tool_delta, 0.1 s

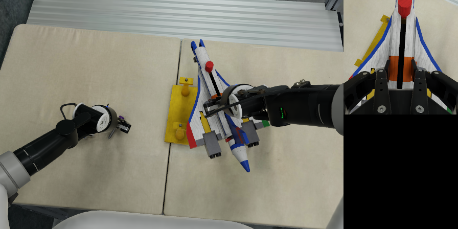R 128 768 371, -16 88 44, 94 0 35, 38. L -167 946 384, 17 93 33, 89 0 -46, 17. Camera 962, 0 92 40, 100 0 0

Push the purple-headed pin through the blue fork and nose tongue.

R490504489504500492462 L504502487499501503483
